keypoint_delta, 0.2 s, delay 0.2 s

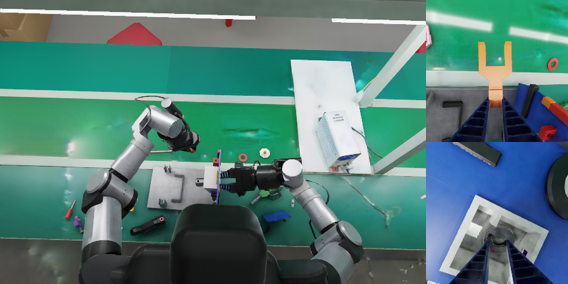R 22 1075 325, -93 36 7, 12 47 -88, 24. L -68 1100 463, 30 95 10, 94 -31 14, 18. Camera 1227, 1 91 41, 100 -1 0

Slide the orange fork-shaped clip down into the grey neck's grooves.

R500500500501502496500498504 L480477496518490466555483462
